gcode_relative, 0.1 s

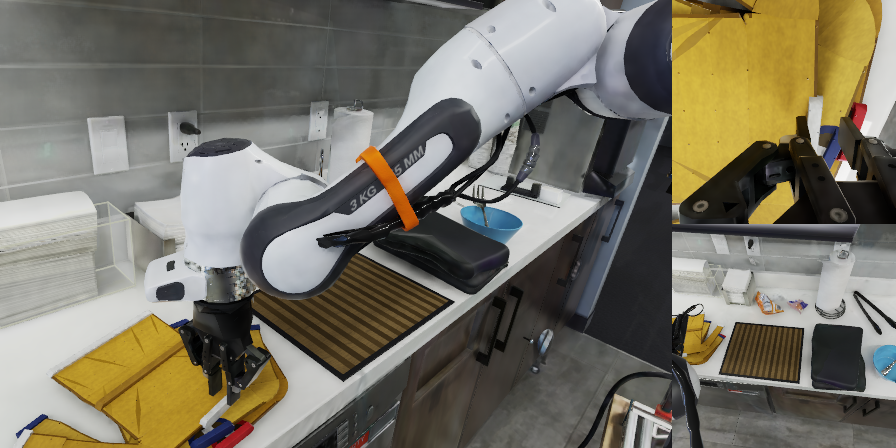R 557 315 57, -1 -1 -100, -99 -16 2, 28. Camera 181 638 538, 52 -75 -41, -79 -60 11

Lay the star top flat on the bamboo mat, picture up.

G91 G1 X0.3 Y-0.1 Z-4.7 A0.0 B0.0 C0.0 S28.0
